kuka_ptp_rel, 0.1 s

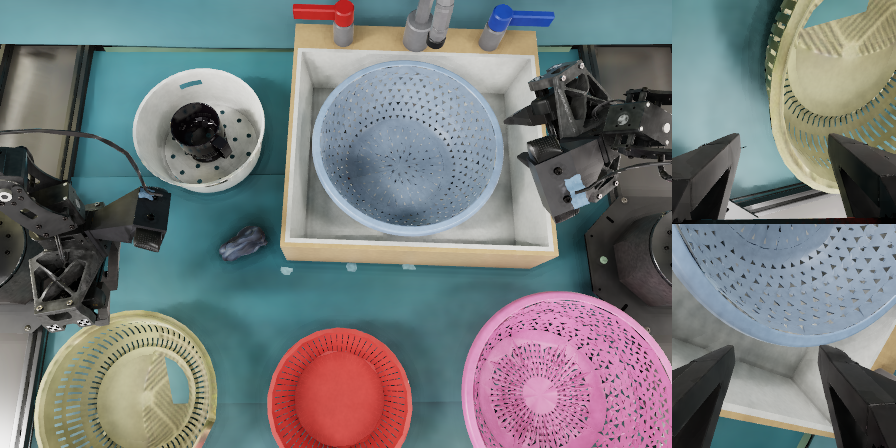R joints -21 -34 53 -17 41 -46, 135 -231 156, 37 41 -84, 72 45 53, 44. L joints 9 -28 58 -30 63 13, -66 284 108, -44 -8 -90, -88 -16 44, 47. Camera -129 3 677, 28 0 -96, 0 -100 0

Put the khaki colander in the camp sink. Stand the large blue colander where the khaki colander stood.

R: PTP_REL {A1 1.18, A2 0.21, A3 -0.01, A4 -0.41, A5 0.28, A6 -0.14}
R: GRIP(44.8)
L: GRIP(45.7)
